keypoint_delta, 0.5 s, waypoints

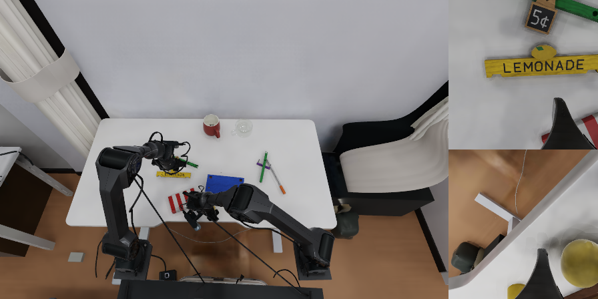R -69 1070 340, 20 97 16, -64 1 77, 55. L -239 981 503, 2 99 16, 100 -1 -7, 29. Camera 1090, -1 85 52, 100 1 0

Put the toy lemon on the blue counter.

R501500501464501544534500460 L500500500504500499495500500
